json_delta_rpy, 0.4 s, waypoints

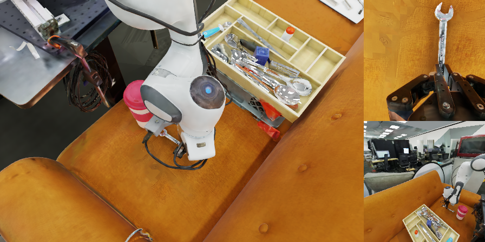R 478 -95 31, -12 0 -99, 5 100 -1, 11. Camera 611 -325 730, -25 38 -89, 85 53 -1

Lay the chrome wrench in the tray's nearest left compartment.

{"arm": {"position": {"x": 32.2, "y": 18.5, "z": 175.1}, "rotation": {"roll": 0.1, "pitch": -1.1, "yaw": -1.4}, "grip": 0.00}}
